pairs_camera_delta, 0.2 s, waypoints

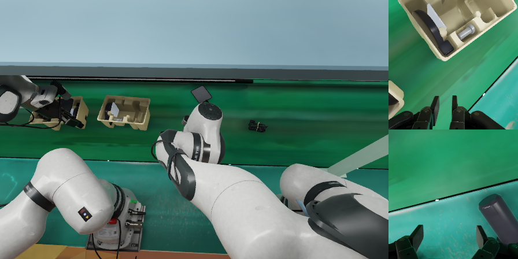R -55 121 861, -28 49 83, 90 44 4, 78. L -493 -23 911, 37 44 82, 68 47 -56, 23. Camera 931, -3 -46 -89

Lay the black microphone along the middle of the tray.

R: position x=+17 y=+14 z=-5 rotation rx=+2.4 ry=+0.2 rz=-5.3 grip=-1 | L: position x=+0 y=+0 z=+0 grip=+1
